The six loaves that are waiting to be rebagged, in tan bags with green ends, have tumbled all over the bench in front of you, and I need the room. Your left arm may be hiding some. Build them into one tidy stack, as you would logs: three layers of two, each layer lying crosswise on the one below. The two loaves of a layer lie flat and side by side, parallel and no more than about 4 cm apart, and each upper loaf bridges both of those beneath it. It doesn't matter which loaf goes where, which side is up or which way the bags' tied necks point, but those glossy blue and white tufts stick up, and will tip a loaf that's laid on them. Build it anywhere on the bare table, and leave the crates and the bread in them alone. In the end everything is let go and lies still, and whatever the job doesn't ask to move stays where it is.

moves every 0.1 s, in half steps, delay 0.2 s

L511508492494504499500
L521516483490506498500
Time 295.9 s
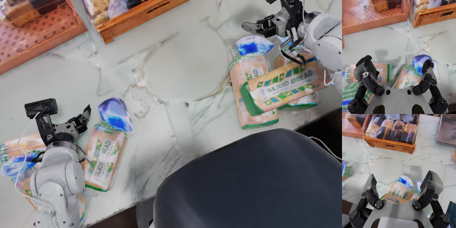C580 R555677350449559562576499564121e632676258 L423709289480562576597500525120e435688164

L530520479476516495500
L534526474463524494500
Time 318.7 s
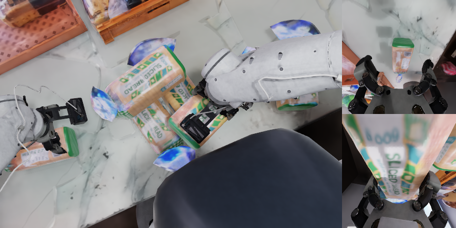C580 R527698291502600498431502573112e578577280 L412721272504600503530501404120e409603214

R426466494504514500490 L440544463
R444476498e474502494 L458532472
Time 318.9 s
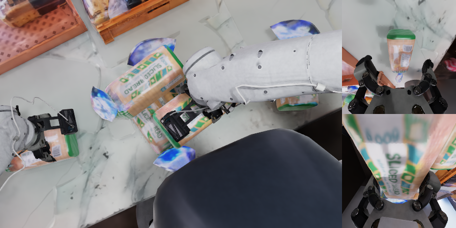C580 R518694289502600498441503580112e570576277 L403727267501600501526501404120e407607212

R473488501e491506505 L477516487
R488496497 L489506495
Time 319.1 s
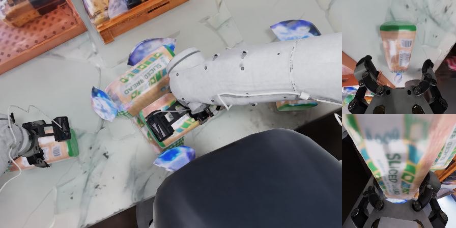C580 R511691289502600500444501583112e566575275 L398731263500600501526501403120e405609211

hold
hold
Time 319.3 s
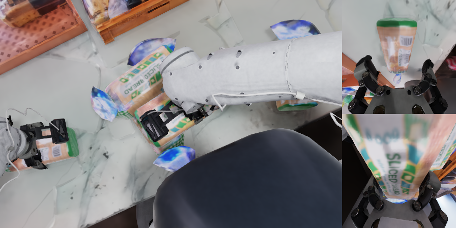C580 R509690289502600500444501583112e565576275 L397732262500600501526500403120e405610210

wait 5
R498512499 L493508497
R500526500 L486514496
R500546500 L477524494498502499500
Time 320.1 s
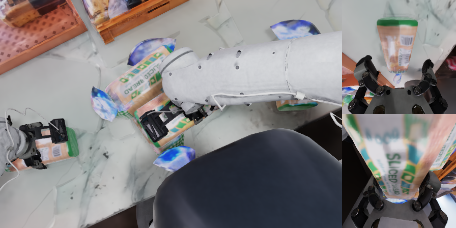C580 R508691289502600500444501583112e565576275 L396733262500600501526501404120e405611210

R502558501 L470532493500504500500
R504570497 L465542490
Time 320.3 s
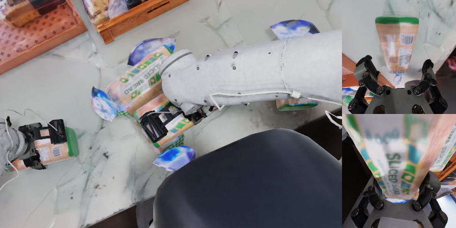C580 R508694289502600500444501583112e563577277 L394734262500600501526501403120e405612211

R503576499 L466548488500502500500
R504576497 L471550491
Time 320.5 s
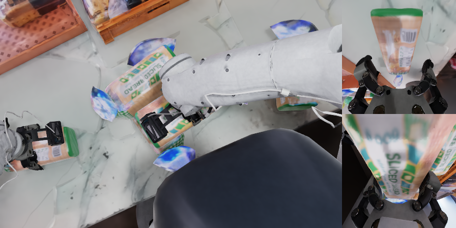C580 R508700289502600500444501583112e561580279 L391738261500600501524501403120e404614211

R504574497e475550535 L479550493e506536525
R503564499e481546531 L488544497
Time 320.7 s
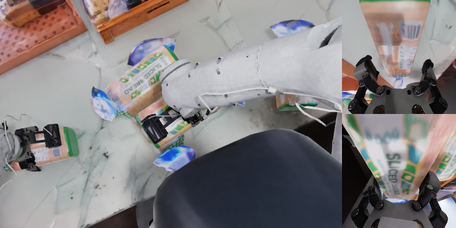C580 R508707289502600500444501583112e557584282 L387743260500600501524501403120e404618213

R504556497 L494538495
R503538499 L499528497
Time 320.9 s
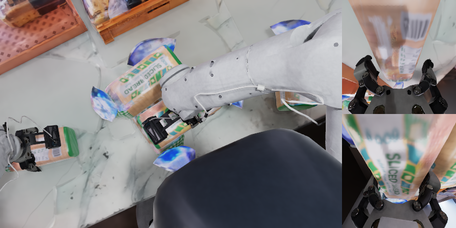C580 R508714289502600500443501582112e555588285 L386748260500600501524501403120e405621215

R503526499 L503520499
R500514500500500500514 L504510497498500499460
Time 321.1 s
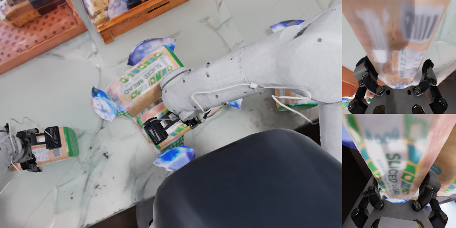C580 R508719289502600500444501583112e553592287 L385751260500600501524501403120e405624217

R500506500500500500508 L504506495498500499460
R500502500500500500507 L506506492496500498467
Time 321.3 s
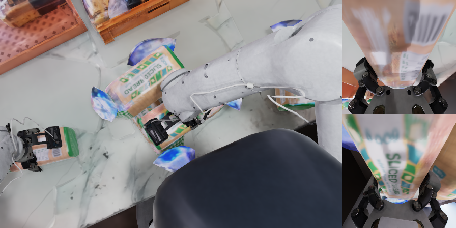C580 R508721289502600500444501583112e552593288 L384752260500600502523502403117e406625217

L506506492496500498469
L506506492498500499470
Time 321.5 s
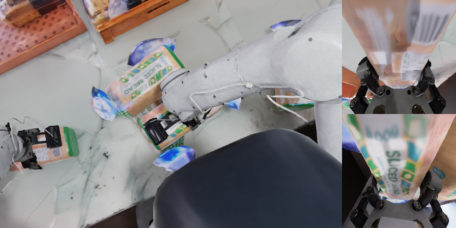C580 R508721289502600500444501583118e552594288 L384752261500600502523502403112e406625217

L506506492498500499470
L507506490498500499471
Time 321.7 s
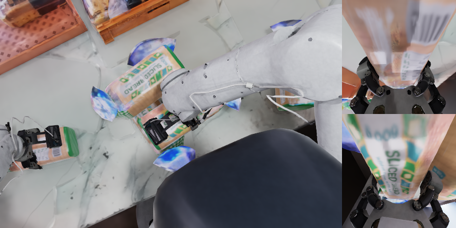C580 R508721289502600500444501583119e552594288 L384752261500600502523502403110e406625218

R502482501 L506490492
R502462501 L506474492
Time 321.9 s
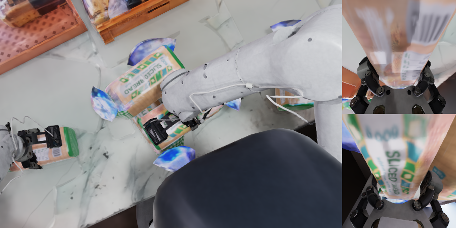C580 R508721289502600500444501583119e552594288 L384752261499600502523502403110e406625217

R504432502 L513444495
R507414503 L515416511
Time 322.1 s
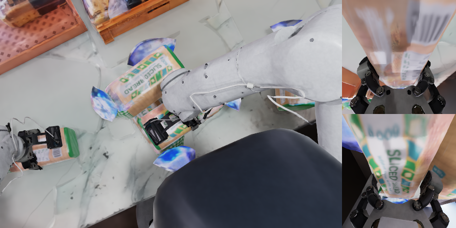C580 R508719289502600500444502583119e553592287 L385751259500600500523500403110e406624217

R542420515501496503500 L537396520504510500490
R575434524501490503500e604458491 L551390517503520499490
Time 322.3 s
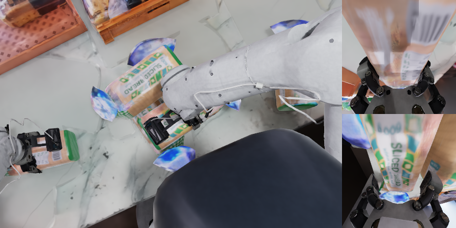C580 R509712289503600499444502583119e557588285 L387746258500600499523499403110e405619214

R609454531502480501500e628474500 L563388516504532500490
R621466534502470501500 L565390517504540502490
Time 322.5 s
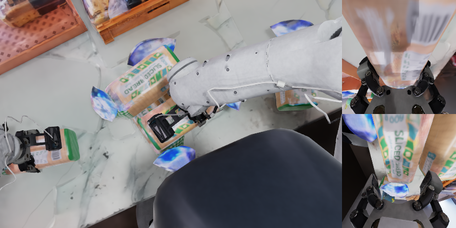C580 R514705290502600500441501581119e565583283 L391736258500600499519499402110e405612211

R623478529497470501500 L572392516504542502490
R617484528497470501500 L573392519504544500490
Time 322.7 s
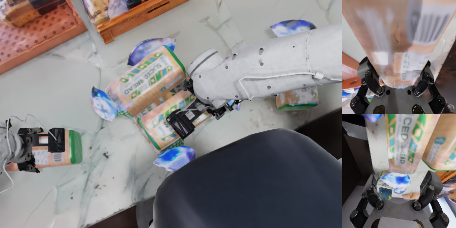C580 R526701294502600501433501574119e578581283 L397726259500600499506499400109e405604207

R608490524499472502500 L575396519504544500490e542418486
R598494521499474502500 L577398520505542503490e553414496
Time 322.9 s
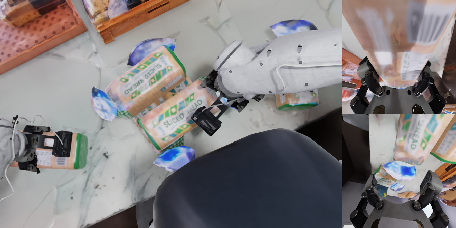C580 R542698298502600501422501563119e595582282 L406713260500600499486499401109e408596203

R588498519498478504500 L578402521505544504490
R580500517498480504500 L582408523503544504490
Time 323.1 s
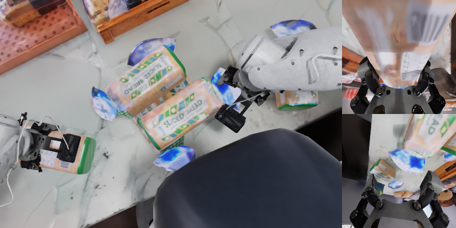C580 R550698300503600501417501556119e606585281 L412706261501600500475500403109e411590202

R573504514498480504500e574528459 L589416532504544502490e562436509
R567508513498482504500e539498454 L592424539505544503490e573436519
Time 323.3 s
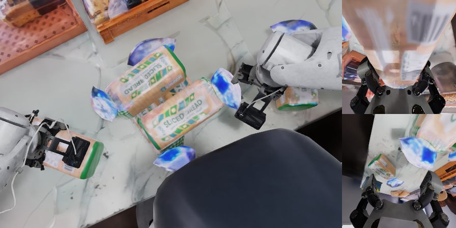C580 R559698303502600501413502549119e618590278 L420697262500600500460500408109e416583202

R578520517501480498500 L595442547505544504490
R578530517500480500500 L601460554504544502490
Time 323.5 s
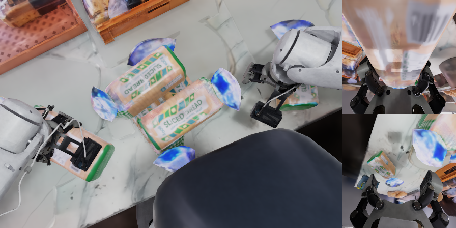C580 R566699304501600500409501541119e625593274 L430690265500600501447501415109e422578203

R586550514497476501500e501482478 L607472559504542500490
R597564519500470500500e479468493 L606480561504540502490e571484557
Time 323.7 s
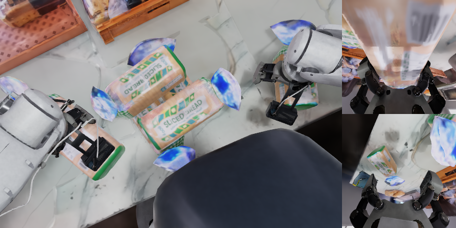C580 R576702306502600500405501531119e629594270 L442684271500600502431501427109e429573208

R614576516500466496500 L608484561502530501490e578488560
R613588513497466496500 L606486562502518501490
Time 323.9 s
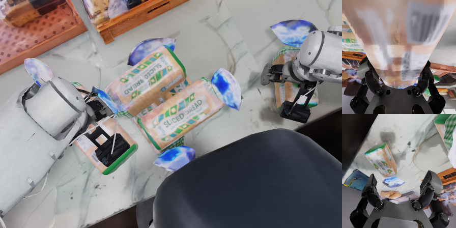C580 R582707308499600501403499522119e629593269 L450683275500600503424502435109e434572212

R603586510497476496500 L595490557503508499490
R591582507496484498500 L585492550
